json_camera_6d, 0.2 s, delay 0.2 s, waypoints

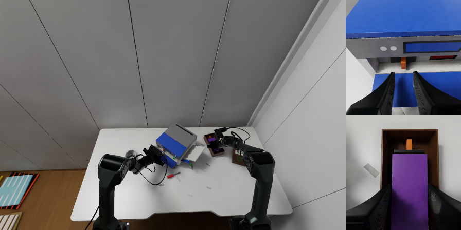R 291 205 1097, -15 26 95, 96 -20 20, 55. L -79 244 1015, 52 -14 85, 79 47 -40, 25. Camera 985, 2 -67 -74
{"right": {"position": [0.291, 0.205, 1.097], "rotation": [-0.244, -0.944, 0.221, 0.958, -0.200, 0.203], "gripper": 0.055}, "left": {"position": [-0.079, 0.244, 1.015], "rotation": [0.341, -0.873, -0.349, 0.785, 0.469, -0.405], "gripper": 0.025}}

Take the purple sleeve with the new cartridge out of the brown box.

{"right": {"position": [0.292, 0.207, 1.104], "rotation": [-0.240, -0.947, 0.211, 0.961, -0.201, 0.192], "gripper": 0.055}, "left": {"position": [-0.080, 0.243, 1.014], "rotation": [0.342, -0.874, -0.346, 0.780, 0.469, -0.414], "gripper": 0.025}}
